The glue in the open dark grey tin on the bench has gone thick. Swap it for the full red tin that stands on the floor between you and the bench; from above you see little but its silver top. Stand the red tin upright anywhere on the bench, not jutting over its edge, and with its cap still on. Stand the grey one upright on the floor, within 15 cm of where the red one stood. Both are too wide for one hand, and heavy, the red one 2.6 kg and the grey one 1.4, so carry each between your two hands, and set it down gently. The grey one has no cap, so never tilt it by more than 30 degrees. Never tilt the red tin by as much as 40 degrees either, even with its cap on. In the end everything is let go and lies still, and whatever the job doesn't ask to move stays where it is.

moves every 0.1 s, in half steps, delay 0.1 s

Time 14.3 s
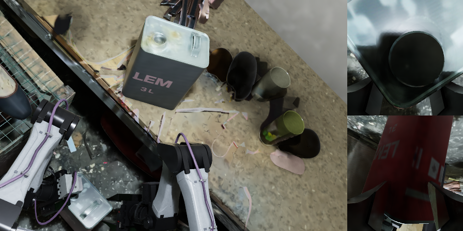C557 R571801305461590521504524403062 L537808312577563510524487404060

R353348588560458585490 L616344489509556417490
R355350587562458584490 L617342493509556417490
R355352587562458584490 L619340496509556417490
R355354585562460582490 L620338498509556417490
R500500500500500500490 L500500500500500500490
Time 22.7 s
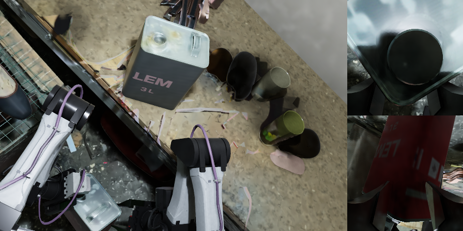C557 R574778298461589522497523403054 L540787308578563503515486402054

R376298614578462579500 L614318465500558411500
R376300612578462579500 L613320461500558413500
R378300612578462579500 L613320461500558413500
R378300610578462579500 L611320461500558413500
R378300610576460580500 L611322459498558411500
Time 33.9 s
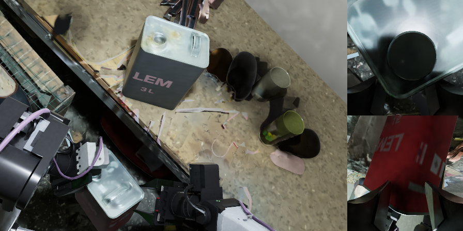C557 R573722299462590522498523403053 L539732309580560503516484403052

R364232600583458588490 L606252454508562409500
R364230600585458588504 L606248454508562409500
R366230600585458588500 L606244454508562409500
R366230600586458590500 L605242452508562409500
R365230598586458590500 L605240452506562411500
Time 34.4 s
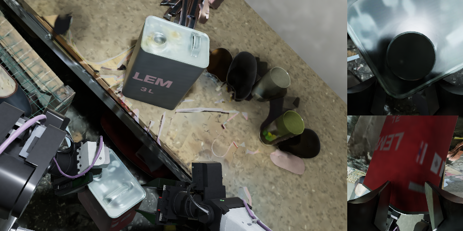C557 R573719299462590522498523403052 L540730309581559503516484402052

R367228597586458590500 L605238452506562411500
R367226597586458590500 L605234452508562411500
R367224597586458590500 L605230452508562411500
R369224595586458590500 L605230452508562411500
R369224595586458590500 L605228450508562411500
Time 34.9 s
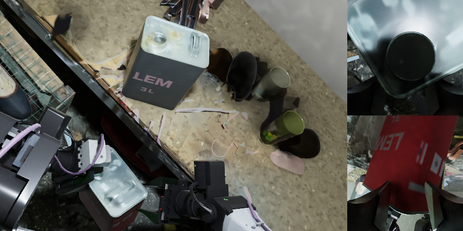C557 R573716299463590522498522403052 L540727309581559503515484403052

R369222593586458590500 L605226450508562411500
R370222591586458590500 L604224448509562413500
R370222591586458590500 L604224448509562413500
R370224589586458590500 L604224446509562413500
R371226587586458590500 L604224444509564413500
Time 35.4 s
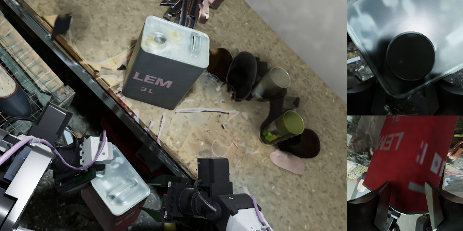C557 R574711299463590522497522403052 L540723310581558503515484402052

R371226585586458590500 L604224444509564413500
R371226585586458590500 L603224442509564413500
R373226584586458590500 L603222442509564413500
R373230584586458590500 L603224442510562413500
R373232584586458590500 L603226442510562413500
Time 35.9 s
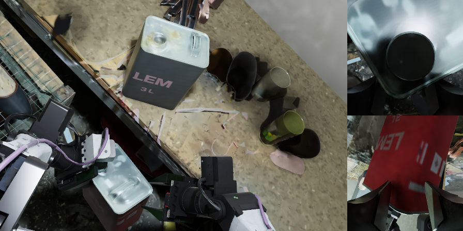C557 R574708299463590522497522403052 L541720310581558502514483402052

R371238585586458590500 L601230443510562413500
R371242583586458590500 L601236441510562413500
R371244583586458590500 L601236441510562413500
R371244583586458590500 L601236441510562413500
R371244583586458590500 L601236441510562413500
R371244585586458590500 L601236441510562413500
R371244585586458590500 L601236443510562413500
R371244585586458590500 L601236441510562413500
R371244585586458590500 L601236441510562413500
R371244585586458590500 L601236443510562413500
R371244585586458590500 L601236443510562413500
R371244585586458590500 L601236441510562413500
R371244585586458590500 L601236443510562413500
R371244585586458590500 L601236441510562413500
R371244585586458590500 L601236443510562413500
R371244585586458590500 L601234443510562413500
R371244585586458590500 L601230443510562413500
R371244585586458590500 L601228443510562413500
R371244585586458590500 L601226443510562413500
R371244585586458590500 L601222443510562413500
R371244585586458590500 L601220443510562413500
R371244585586458590500 L601218443510562413500
R371244585586458590500 L601216443510562413500
R371244585586458590500 L601216443510562413500
R371244585586458590500 L601216441510562413500
R371244585586458590500 L601216443510562413500
R371244585586458590500 L601216443510562413500
R371244585586458590500 L601216443510562413500
R371244585586458590500 L601216443510562413500
R371244585586458590500 L601216443510562413500
R371244585586458590500 L601216443510562413500
R371244585586458590500 L601262443510562413500
R371244585586458590500 L601308443510562413500
R373248584585458588500 L601310443511562415500
R375252584583460587500 L600312447511560415500
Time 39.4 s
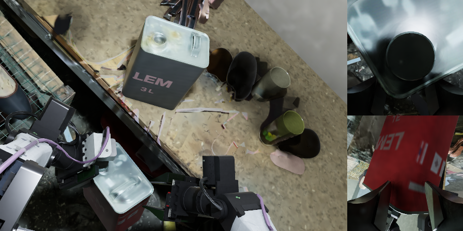C557 R574707299463590522497522403052 L541719310581558502514483402052

R377256585583462585500 L599316449511558417500
R382262587582464583500 L602324455511558415500
R384268588580466581500 L602326457511558415500
R386270588579466579500 L602328459511558417500
R386270590579466579500 L602324459511558417500
